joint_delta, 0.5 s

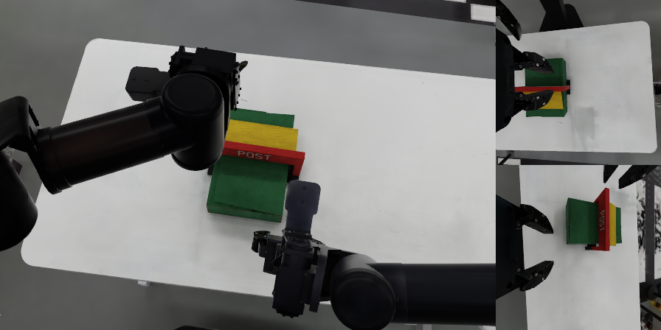R joints -55 -32 103 -117 -112 -12 -82, 316 -28 111, 38 -2 -92, -5 -100 0, 70. L joints -65 29 -81 -91 162 -59 80, 483 136 169, 0 0 -100, 100 -4 0, 43. Camera 141 28 926, 37 4 -93, 12 -99 0

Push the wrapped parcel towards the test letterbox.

R499501502498499500500501 L499500500500500500500501
